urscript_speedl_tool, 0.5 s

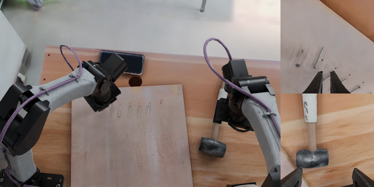R 274 916 242, 14 99 -4, 95 -14 -26, 60. L -116 1016 336, 3 100 4, 79 -4 62, 9. Camera 1064, 0 94 34, 100 0 0

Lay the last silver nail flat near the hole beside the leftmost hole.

speedl(in_tool([0.000, 0.000, 0.000, 0.00, 0.00, 0.00]), a=5) # right
rq_move(83) # right
speedl(in_tool([-0.001, 0.000, -0.001, 0.00, 0.01, 0.01]), a=5) # left
rq_move(230) # left
